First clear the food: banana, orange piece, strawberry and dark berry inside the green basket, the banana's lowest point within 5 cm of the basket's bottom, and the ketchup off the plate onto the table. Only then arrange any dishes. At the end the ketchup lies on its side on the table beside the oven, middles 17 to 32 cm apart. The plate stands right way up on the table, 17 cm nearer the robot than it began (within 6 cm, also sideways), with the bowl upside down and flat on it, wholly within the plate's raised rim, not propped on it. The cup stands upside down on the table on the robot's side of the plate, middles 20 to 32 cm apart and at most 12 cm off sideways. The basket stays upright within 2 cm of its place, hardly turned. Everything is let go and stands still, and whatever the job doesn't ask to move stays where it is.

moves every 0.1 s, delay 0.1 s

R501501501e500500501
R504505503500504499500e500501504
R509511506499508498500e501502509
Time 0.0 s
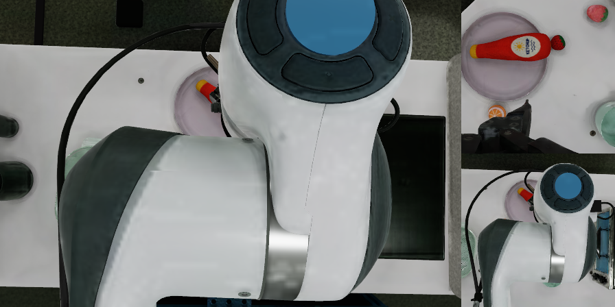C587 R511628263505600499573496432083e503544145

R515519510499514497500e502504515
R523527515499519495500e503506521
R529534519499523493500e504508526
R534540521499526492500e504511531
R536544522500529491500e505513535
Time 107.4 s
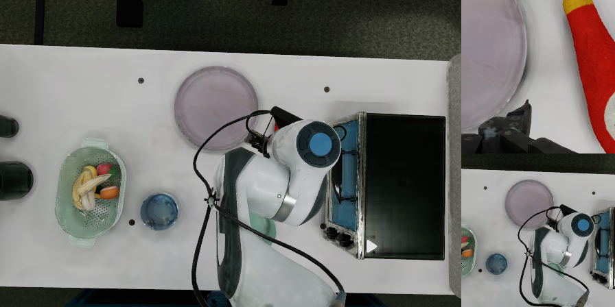C587 R527707260498600504587504451082e509555169

R470499502503527504500
R470499502504527503500
R470499502504527503500
R470499501503527503500
R470500501503527504500
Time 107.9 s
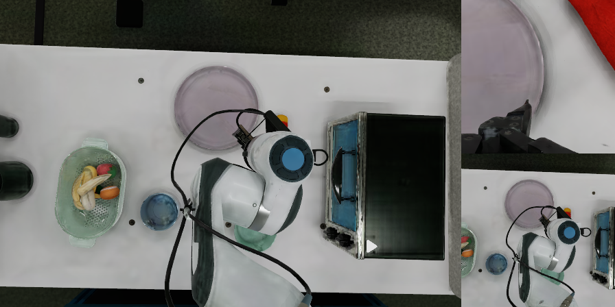C587 R516708260497600509566509425082e504554168

R470499502503527504500
R471500502503527504500
R471500502503527503500
R479499502503519503500
R481499502503517503500
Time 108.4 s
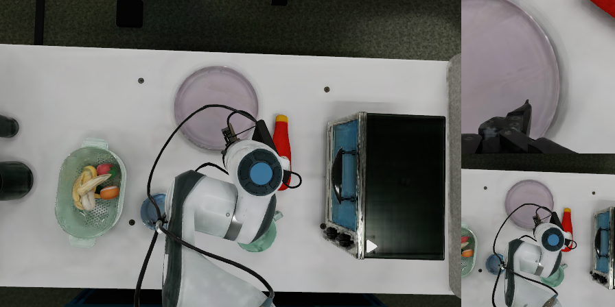C587 R505709260498599513538513408082e500553167

R483498502502516503500
R485498502502517502500
R488498503502512502500
R488498503502510502500
R490498503502510502500
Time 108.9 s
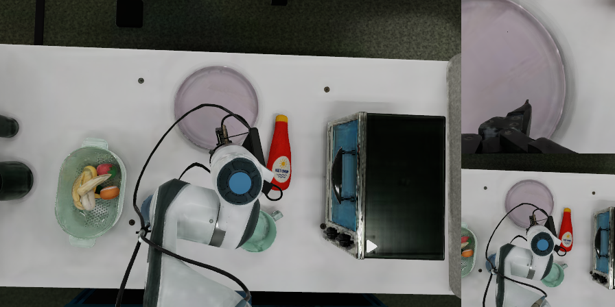C587 R500709260498599515522515404082e497553166

R491498503501510502500
R490498503501510502500
R489498503502510502500
R489498503502509502500
R492499503501507501500
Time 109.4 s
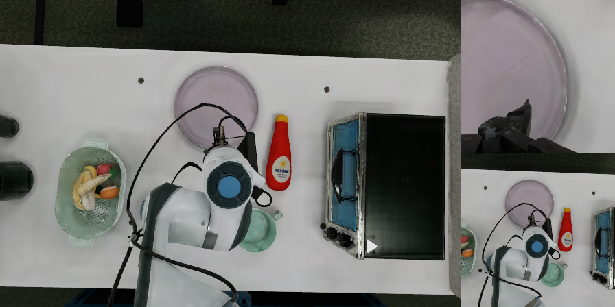C587 R497709260499599516510516402082e495553166

R495498503501504501500
R498498504
R499498504
R500498503
R499498503
R499498503
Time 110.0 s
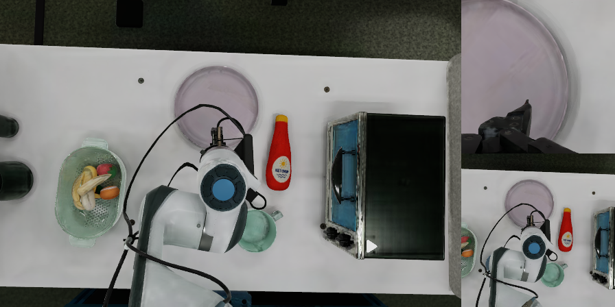C587 R496709260499599517507517402082e494553166

R498499503
R498499502
R498500502
hold
hold
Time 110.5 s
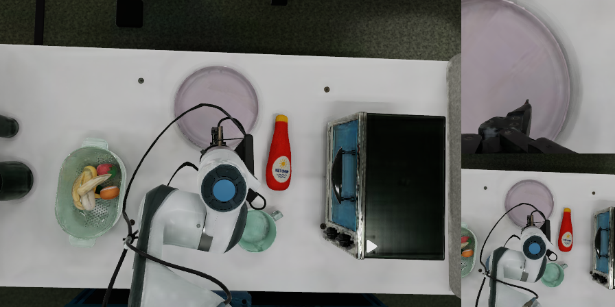C587 R495709260499598517506517402082e494553165

hold
hold
R501515504500499500460
R501530506500499500460
R502542508500499500460
R504542508499499499470
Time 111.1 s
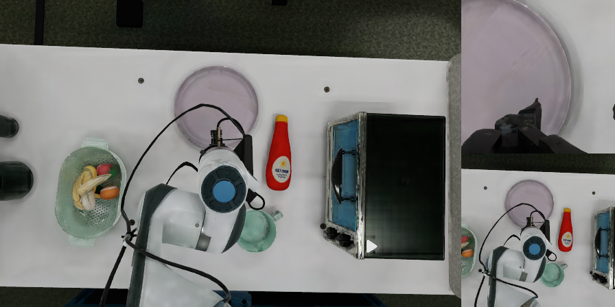C587 R494711260498598518506518402051e494555168

R506543510499499499484
R505538511499499499495
R504533511
R503529510
R502526509
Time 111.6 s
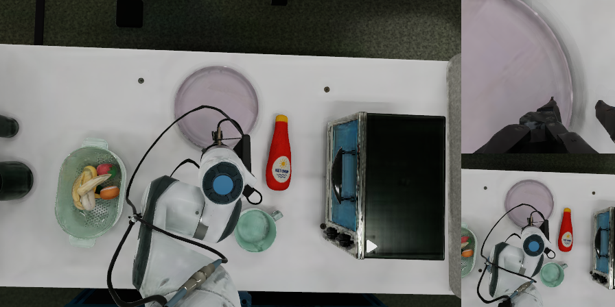C587 R495722262499598517506517402035e493561176

R502523507
R502521507
R502520506
R502519506
R502519505
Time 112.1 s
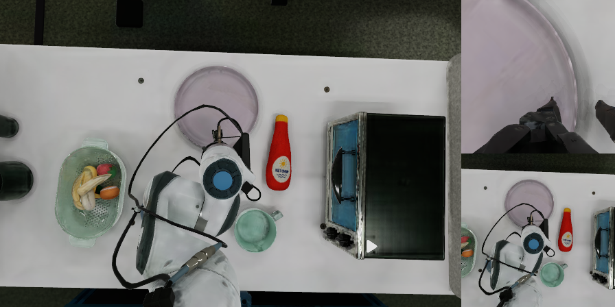C587 R495727263499598517506517402035e493564180

R502516505
R502514504
R502512504
R502510503
R502510503
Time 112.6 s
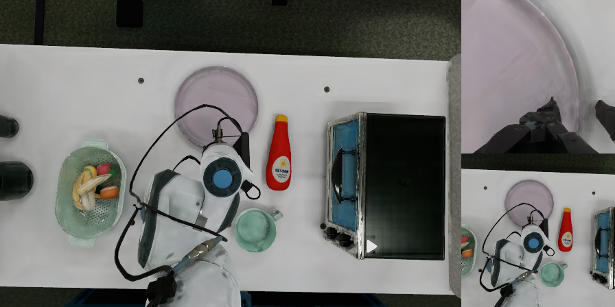C587 R495729263499598517506517402035e493566181

R502510503
R502509503
R502507502
R500504501
hold
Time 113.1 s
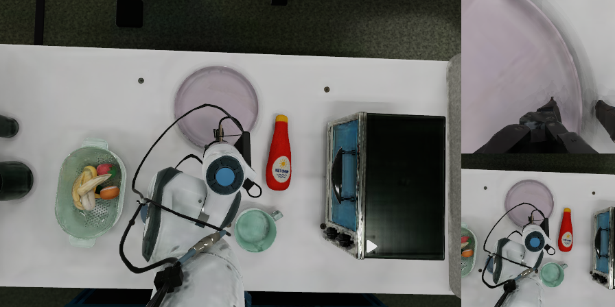C587 R496731264499599517507517402035e494567183

R498498500
R499497500
R500497499
R500498498
R500498498
R500498498
R500498498
R500498498
R500498498
R500498498500500500464
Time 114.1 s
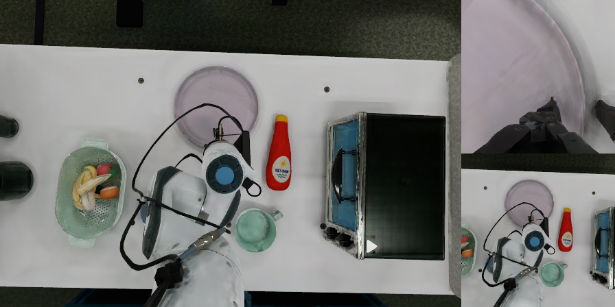C587 R496732265499598517507517402035e494568183

R500498498500500500464
R500498498500500500466
R500498498500500500481
R500498498500500500493
R500500497499500500493
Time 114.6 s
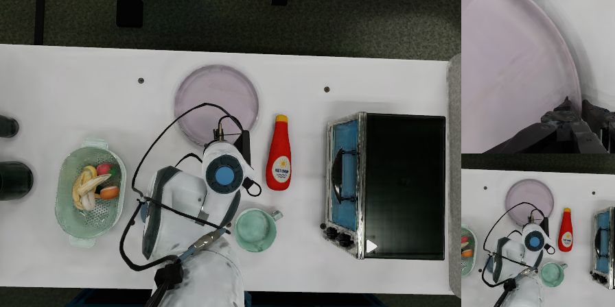C587 R496731265499598518507518402006e494567183

R500501496499501500493
R500501497
R500501497
R500501497
R501502497
R501502497
R501502497
R501501498
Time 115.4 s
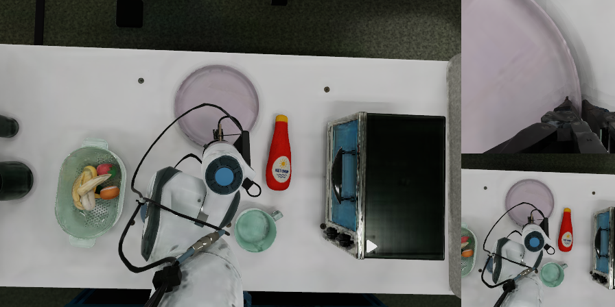C587 R496731265499598518507518402006e494567183

R500501498
R500501498
hold
hold
hold
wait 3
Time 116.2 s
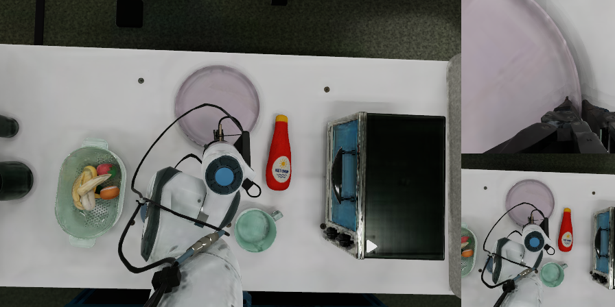C587 R496731264499598517506517402006e494567182

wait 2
R500496499
R500491500
R499488488
R498485477
R496486464
R495488456
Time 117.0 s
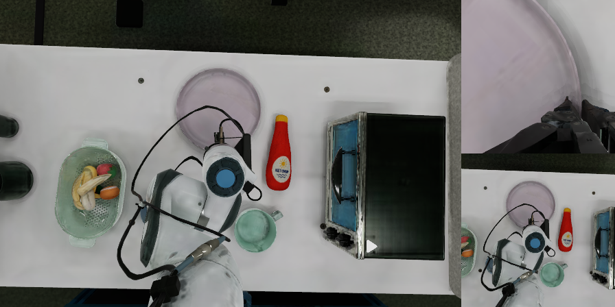C587 R496729259499599515505515401006e494564180

R494490462503498500494
R494491462503497499494
R496491462504497499494
R499491469504496499494
R499491467504496499494
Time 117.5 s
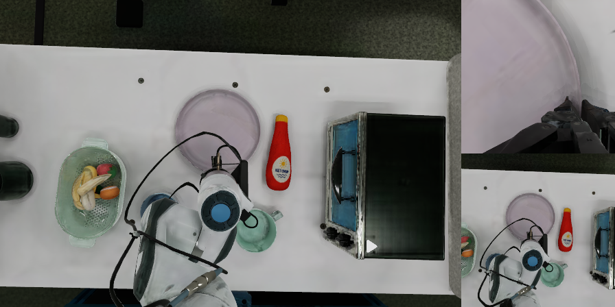C587 R494728242499599514503514401006e495559174

R500491467504496499494
R500490471504496499494
R500492475504496499494
R501494480504496499494
R501495485504496499494
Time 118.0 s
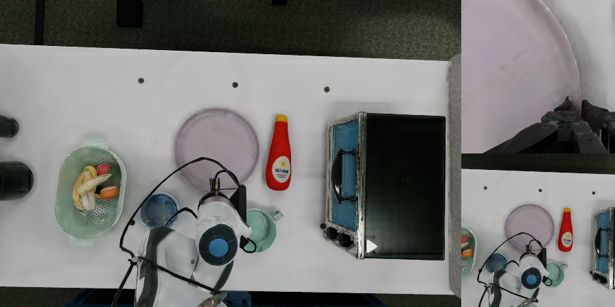C587 R493728228498599514503514401006e499556171

R501496490504496499494
R501496495504496499494
R501497499504496499494
R500499501504496499494
R500501502504496499494
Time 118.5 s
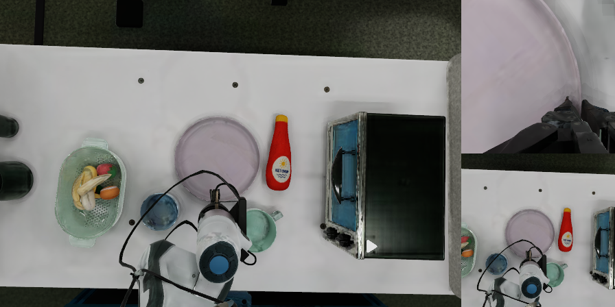C587 R493729222498599514503514401006e502556170

R499503502504496499494
R499505502504496499494
R498506504503496499494
R498505507503496499494
R497504509503496499494
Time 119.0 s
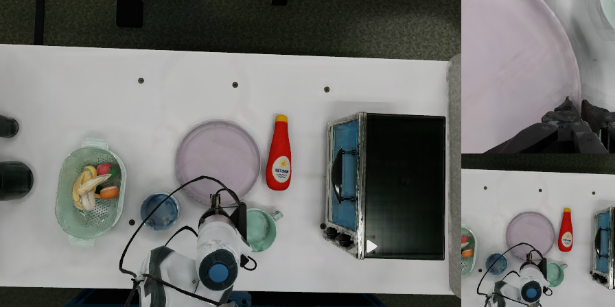C587 R493729220499599515503515401006e503556171

R497503509503496500494
R497503509503496500494
R497503509503496500494
R497503509503496500494
R498502509503496500494
R498501508502497500494
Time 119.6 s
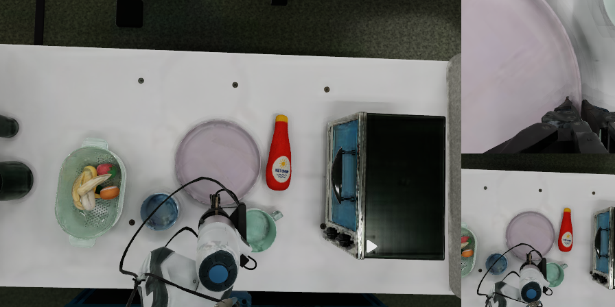C587 R493730220499599516506516402006e505557172

R498499507
R498498506
R498498505
R499498503
hold
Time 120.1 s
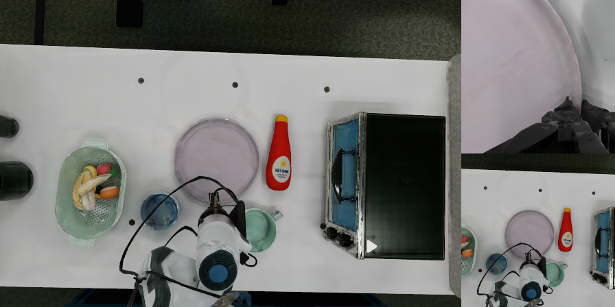C587 R493730222499598518507518402005e506558174

hold
hold
hold
R500499499499501500539
R500499499499501500539
R500499499500501500538
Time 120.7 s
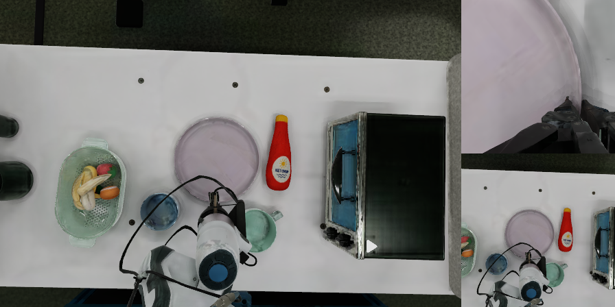C587 R492731222498599517507517402017e506558174

R502498500500501499526
R503498500500501499515
R502498500
R501498500
R501498500
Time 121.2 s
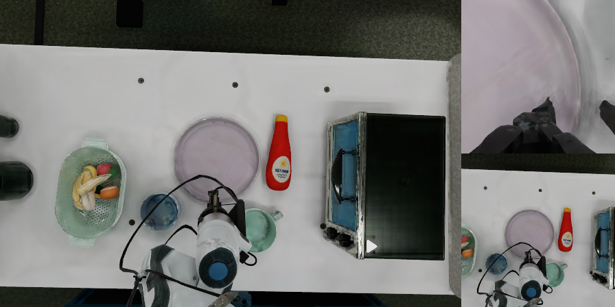C587 R492731222499599517507517402044e505558174

R501498500
R501498500
R501498500
R501498500
R500498500
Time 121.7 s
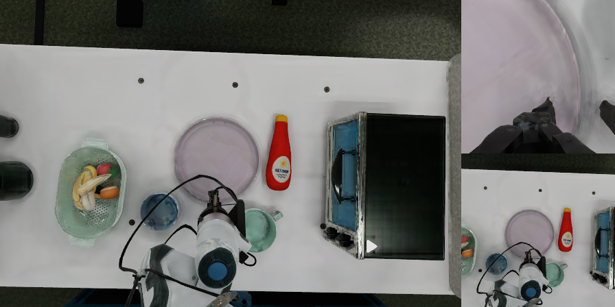C587 R493731222499599517506517402044e504556171

R500475496
R501453491
R503447488496493502500
R506446485492486504500
R510460484488482505500
R514475486487480505500
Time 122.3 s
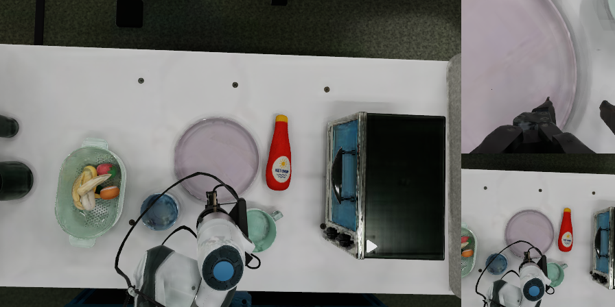C587 R491716220492599508514509401044e501548156

R515490488485480505500
R514500492485479506500
R514505496484479507500
R515506499484479507500
R516509500483479507500
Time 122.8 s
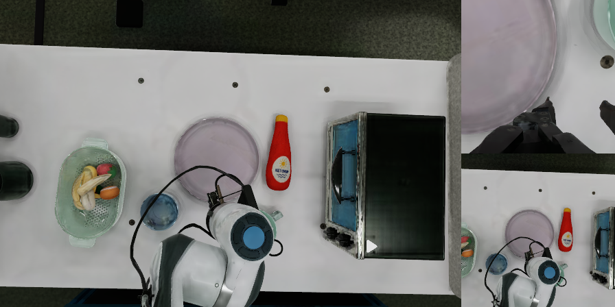C587 R493709215484598487538494408044e503545149

R515512500483479507500
R515514500482479507500
R516515500482479507500
R517515500482479507500
R518515501482479507500
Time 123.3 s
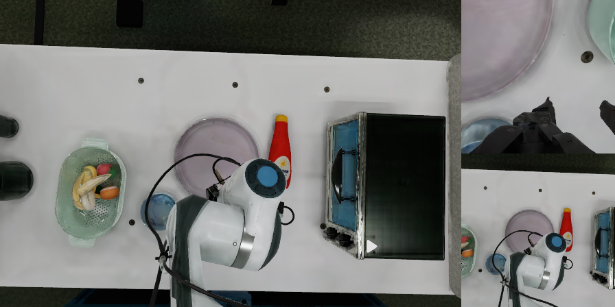C587 R494706212481591462561480423044e507549159

R518515501482479508500
R518515501482479508500
R519515501483479508500
R519516500483479508500
R518516500483479507500
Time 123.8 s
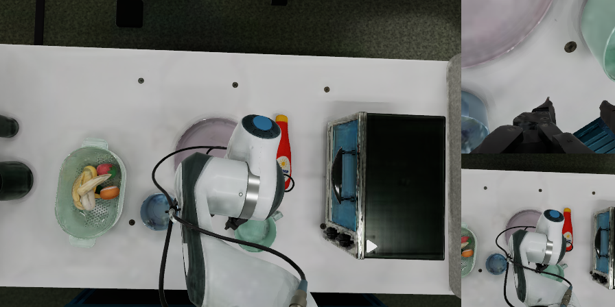C587 R497704210485578440580474446044e510558173

R517516500482479507500
R516516501482478507500
R515517502482478507500
R516517502483478508500
R516518501483479508500
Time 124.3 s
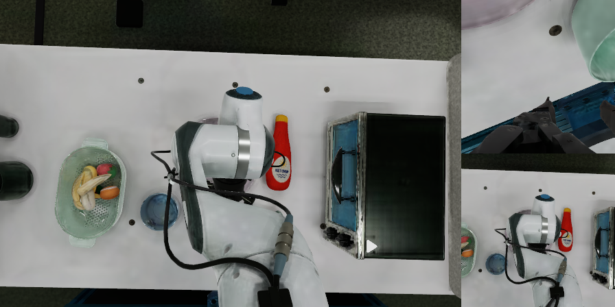C587 R499702207496562422593473474044e510569185

R517518501483479508500
R517518501483479507500
R517518501483479507500
R517518501483479508500
R517518501483479508500
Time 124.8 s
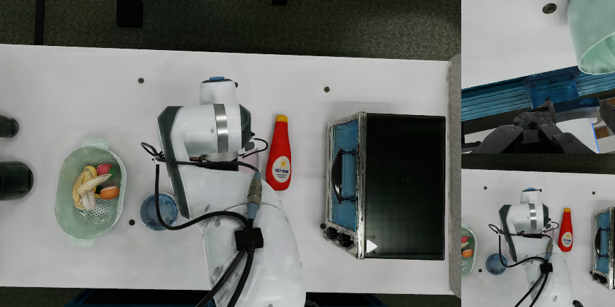C587 R502699205512545411598481503044e507582194

R517519501483479508500
R515521502488485506500
R513522503492491503500
R512522504496495502500
R514520504498497501500
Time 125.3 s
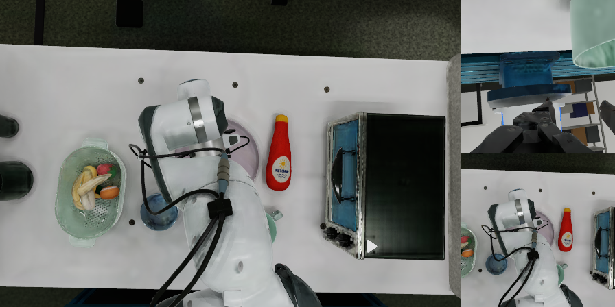C587 R503699205525533409597489522044e503591199

R514520504
R513520503
R510519501
R505516499
R502511499
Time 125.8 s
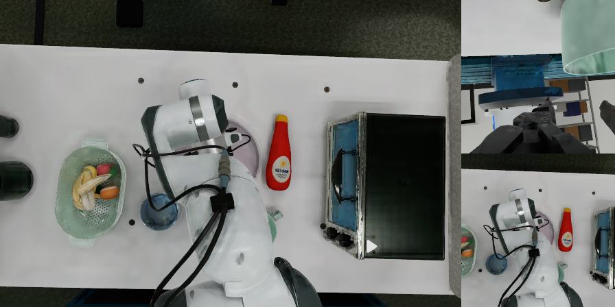C587 R506703205527531409596489524044e503594200

R500506500
R499501502
R498498502
R499497501
R500497500
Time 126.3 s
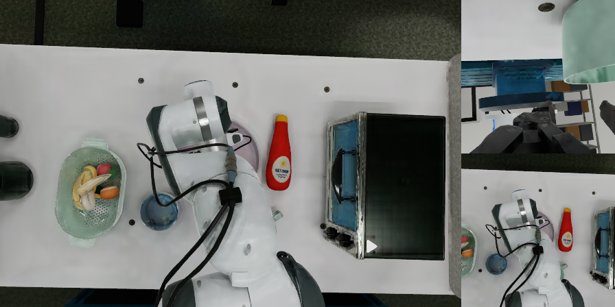C587 R506705206526532409597490524044e505597201

R501497498
R501497498
R501497498
R501498498
R501499497
R501499497
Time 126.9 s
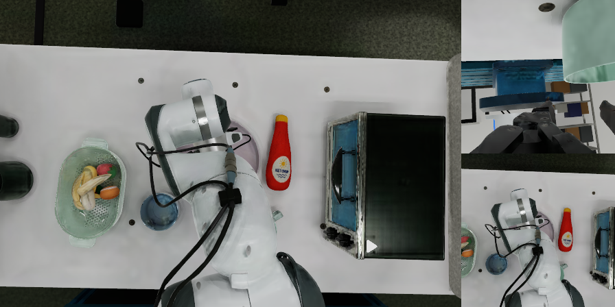C587 R506704206526532409597490524044e505596201

R501500497
hold
hold
hold
hold
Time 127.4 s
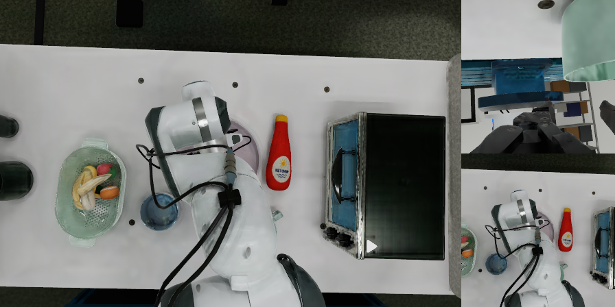C587 R506704205526532409597490524044e505596201

hold
hold
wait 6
R502510490
R503518481
R505523474
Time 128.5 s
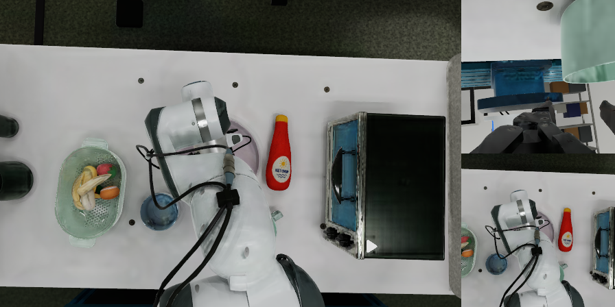C587 R506706205526533409596489524044e504596201

R504517477
R504514478
R504511482
R505509484
R505508485
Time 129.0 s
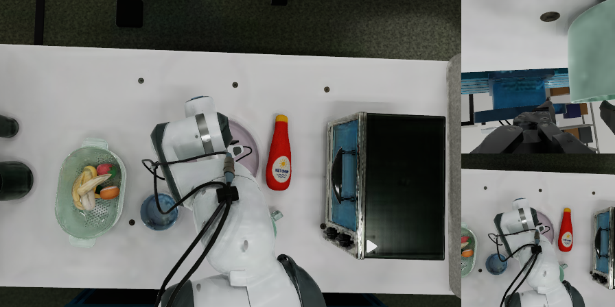C587 R508713197527532409596489525044e505596201

R505506487
R505505488
R504504489
R504504490
R504504490
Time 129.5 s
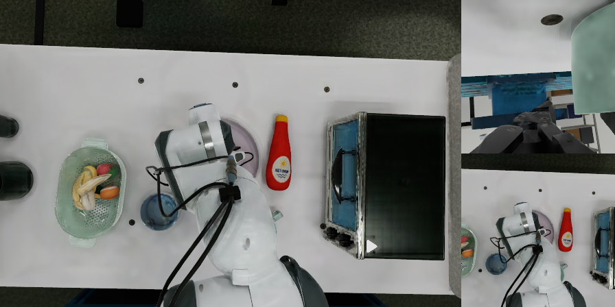C587 R509715193526532409596489524044e505595201

R504503492
R504502494
R503500496
R503500498
R503499498
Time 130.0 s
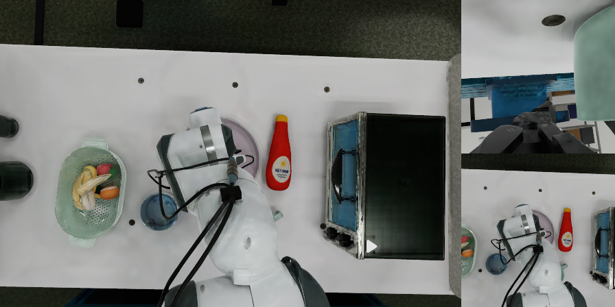C587 R509716192526532409596489524044e506595200

R502499499
hold
hold
hold
hold
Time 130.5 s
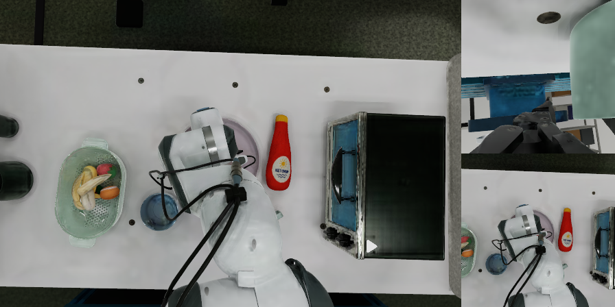C587 R510716191526532409597490524044e507594200

hold
hold
hold
hold
R500501500500500500460
R500501500500500500460
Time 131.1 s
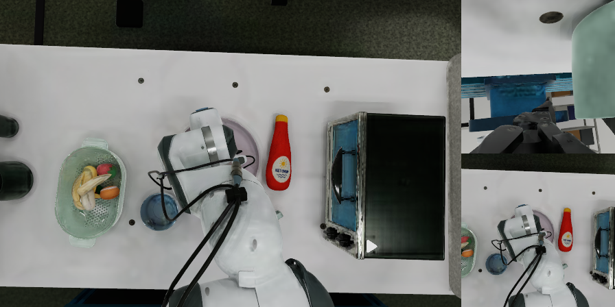C587 R510716191526532409597490524042e507594200

R500501500500500500460
R500501500500500500473
R500501500500500500487
R500500500500500500491
R500500500500500500491
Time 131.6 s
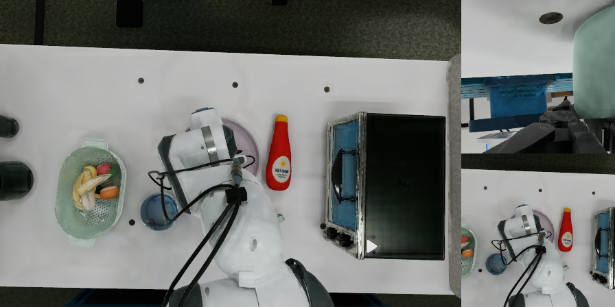C587 R510716191526532409596490524009e507593200

R500500500500500500491
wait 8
R500480499499499504491
R500459499498498508491
R500453498496497516491
R501452497493495522491
R501458495492495526491
R500465493491495527491
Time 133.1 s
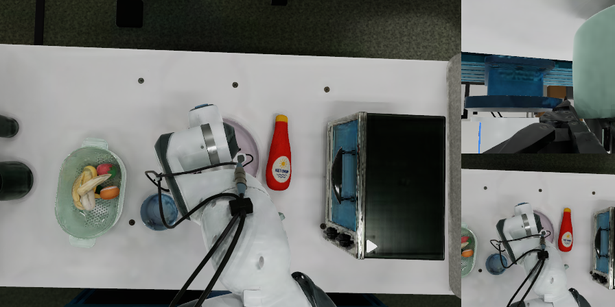C587 R510706192525534409596506529009e509587197

R500471492491494528491
R500474492491494528491
R500476492491493528491
R501477493491493528491
R502479493491493528491
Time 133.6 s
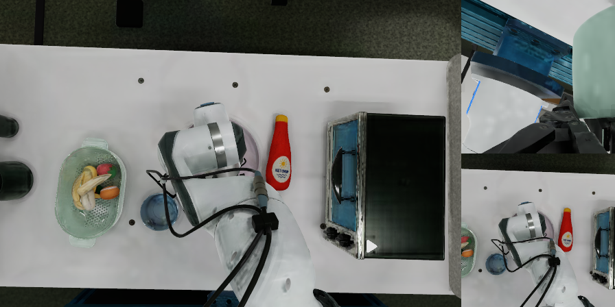C587 R510700190520534408586539534009e514582194

R503480494492493529491
R504482493492492529491
R504483493492492529491
R504484492493492528491
R504485492493492528491
